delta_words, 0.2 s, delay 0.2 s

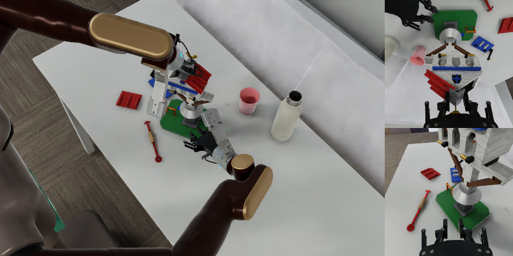R 14 1118 608, -49 48 73, 84 2 55, 22. L -18 922 702, 21 87 45, -92 2 40, 26. Camera 1218, 0 87 49, 100 0 0

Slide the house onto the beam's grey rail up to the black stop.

R right 0 tipaway 0 open 1 L right 9 down 1 near 5 tipaway 0 close 26
